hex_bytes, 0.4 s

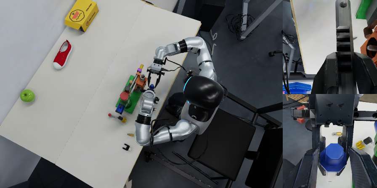R 57 947 278, -25 26 -93, -97 1 26, 30. L 52 999 260, 14 87 48, -96 0 27, 16. Camera 1159, 0 97 24, 100 0 0

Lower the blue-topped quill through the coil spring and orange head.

800800800800800800FFF800800800800800800FFF
